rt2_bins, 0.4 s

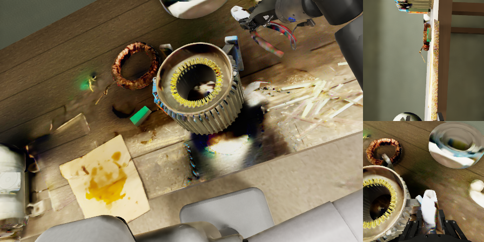R 515 -346 308, 62 39 -68, 54 -84 0, 29. L 67 328 27, 100 -7 6, 5 -7 -100, 49. Camera 73 -256 858, 38 22 -90, -21 -93 -31

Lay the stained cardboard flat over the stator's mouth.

0 128 128 128 128 128 128 255 131 126 115 137 138 116 75
